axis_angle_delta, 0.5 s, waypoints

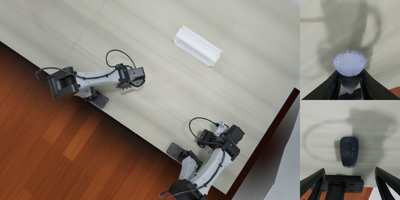R 152 -348 102, -2 0 -100, 8 -100 0, 86. L 151 182 45, -7 4 -100, -59 -81 0, 36. Camera 105 -10 1157, 4 3 -100, 56 -83 0

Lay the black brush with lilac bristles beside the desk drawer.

right position: 0.0 0.0 0.8; rotation: 0.17 -0.99 0.00 0.6; gripper: 8.6
left position: 1.2 -0.1 -2.7; rotation: -0.56 -0.67 -0.49 4.3; gripper: 0.0
